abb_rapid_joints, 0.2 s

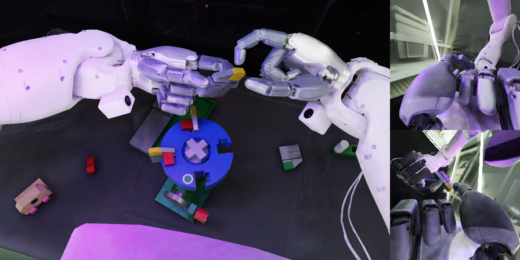R joints 63 -30 41 73 -59 40 26, 460 -5 395, -57 81 9, -82 -57 -4, 27, tips -44 -75 199, -40 -108 198, -21 -75 99, -2 -79 92, 15 -87 82. L joints 102 -44 -27 82 8 48 14, 436 34 378, -54 -74 39, 48 -66 -58, 45, tips -50 71 199, -50 128 201, -20 75 102, 0 77 96, 19 83 84. Camera 187 3 796, 38 9 -92, 24 -97 0
T_ROB_R: MoveAbsJ [63.1,-30.4,40.6,72.7,-59.2,39.9,26.0], vmax, fine, tool0;
T_ROB_R: g_MoveTo 27.0;
T_ROB_R: Set_thumb [-44.4,-75.3,198.8];
T_ROB_R: Set_index [-40.3,-108.0,198.3];
T_ROB_R: Set_middle [-21.0,-75.3,98.9];
T_ROB_R: Set_ring [-2.2,-78.8,92.5];
T_ROB_R: Set_little [14.8,-87.0,81.6];
T_ROB_L: MoveAbsJ [102.4,-43.9,-27.4,82.3,7.9,48.2,13.8], vmax, fine, tool0;
T_ROB_L: g_MoveTo 45.0;
T_ROB_L: Set_thumb [-50.3,70.9,199.4];
T_ROB_L: Set_index [-49.9,127.8,200.7];
T_ROB_L: Set_middle [-19.7,74.7,102.0];
T_ROB_L: Set_ring [0.4,76.5,95.6];
T_ROB_L: Set_little [18.7,83.1,84.4];

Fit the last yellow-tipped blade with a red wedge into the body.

T_ROB_R: MoveAbsJ [62.8,-30.5,40.7,73.5,-58.9,39.4,25.4], vmax, fine, tool0;
T_ROB_R: g_MoveTo 29.0;
T_ROB_R: Set_index [-40.2,-107.9,198.2];
T_ROB_R: Set_little [14.7,-87.1,81.6];
T_ROB_L: g_MoveTo 0.0;
T_ROB_L: Set_thumb [-50.5,70.5,199.4];
T_ROB_L: Set_index [-49.7,127.4,200.7];
T_ROB_L: Set_middle [-19.8,74.8,101.9];
T_ROB_L: Set_ring [0.3,76.7,95.5];
